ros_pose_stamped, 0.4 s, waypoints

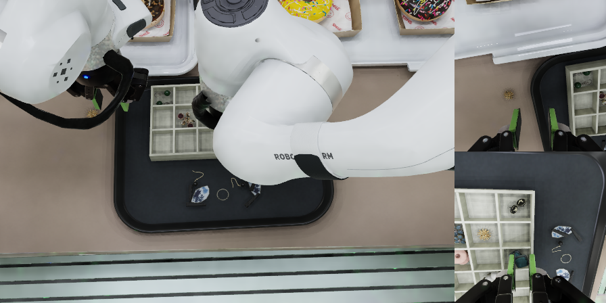R 341 -10 48, -1 1 -100, -100 -1 1, 19. L 401 180 63, -1 0 -100, -11 -99 0, 36. Camera -3 3 866, 37 0 -93, -2 -100 -1
right_pose: {position: {x: 0.3409, y: -0.0098, z: 0.0477}, orientation: {x: 0.712, y: -0.702, z: -0.006, w: 0.000}}
right_gripper: {position: 0.0192}
left_pose: {position: {x: 0.4011, y: 0.1805, z: 0.0627}, orientation: {x: 0.998, y: -0.056, z: -0.004, w: 0.000}}
left_gripper: {position: 0.0359}

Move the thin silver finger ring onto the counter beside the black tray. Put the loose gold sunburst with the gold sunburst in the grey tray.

right_pose: {position: {x: 0.3413, y: -0.0116, z: 0.0507}, orientation: {x: 0.715, y: -0.700, z: -0.001, w: 0.002}}
right_gripper: {position: 0.0342}
left_pose: {position: {x: 0.4064, y: 0.2162, z: 0.0548}, orientation: {x: 1.000, y: -0.019, z: -0.001, w: 0.002}}
